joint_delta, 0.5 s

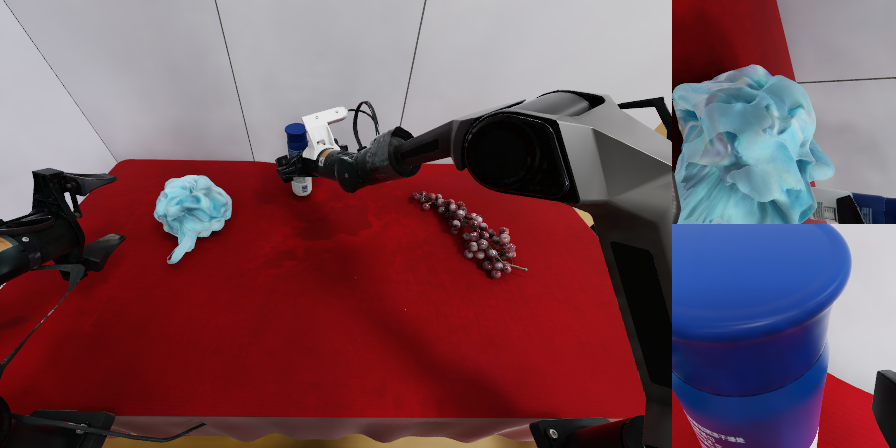R joints 33 138 -92 1 -19 -2, 527 63 103, 75 54 -39, 58 -81 -2, 97. L joints 32 82 -9 47 -52 -98, 301 342 151, 91 -12 -39, 36 -20 91, 99. Camera -1 -16 455, 67 -1 -74, 0 -100 1

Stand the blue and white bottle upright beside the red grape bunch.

R500501497495513498474 L500500500500500500501
